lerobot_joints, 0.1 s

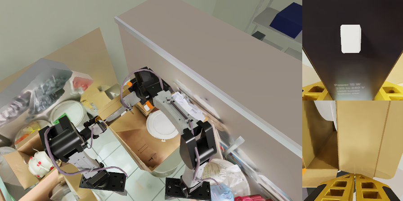R joints 35 103 90 -37 -7 -106, 387 96 204, 44 47 -76, 44 63 64, 0. L joints 44 102 18 37 70 82, 286 264 51, 82 -51 -26, -55 -61 -57, 36. Camera -84 -12 890, 53 2 -84, 9 -100 3
{"right_j1.pos": 34.9, "right_j2.pos": 103.2, "right_j3.pos": 90.2, "right_j4.pos": -37.4, "right_j5.pos": -7.2, "right_j6.pos": -105.6, "right_grip.pos": 0, "left_j1.pos": 44.4, "left_j2.pos": 102.0, "left_j3.pos": 17.7, "left_j4.pos": 36.7, "left_j5.pos": 70.3, "left_j6.pos": 81.8, "left_grip.pos": 38}

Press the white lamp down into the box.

{"right_j1.pos": 37.9, "right_j2.pos": 102.4, "right_j3.pos": 87.6, "right_j4.pos": -40.0, "right_j5.pos": -4.5, "right_j6.pos": -101.4, "right_grip.pos": 0, "left_j1.pos": 44.4, "left_j2.pos": 102.0, "left_j3.pos": 18.1, "left_j4.pos": 36.4, "left_j5.pos": 70.0, "left_j6.pos": 82.5, "left_grip.pos": 27}
